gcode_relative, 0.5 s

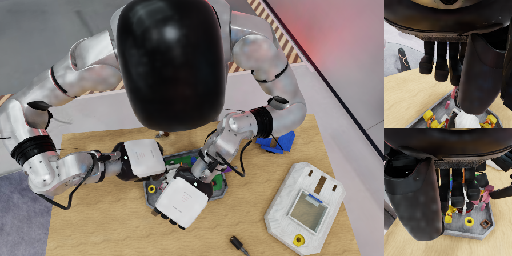R 111 -123 271, -14 -29 -95, -31 92 -24, 31, tips 5 92 209, -10 170 199, -14 78 131, -32 80 122, -51 87 115. L 207 -50 281, -47 -35 -81, -67 74 7, 15, tips -58 -102 196, -70 -160 185, -50 -79 119, -66 -79 108, -83 -84 96. Camera 295 -6 895, -39 5 -92, 13 99 0

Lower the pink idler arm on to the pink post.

T1 G91 G1 X0.3 Y0.0 Z0.2 A0.0 B0.1 C-0.2 S38.5
T2 G91 G1 X0.1 Y0.8 Z-10.1 A1.6 B4.2 C4.1 S0.0
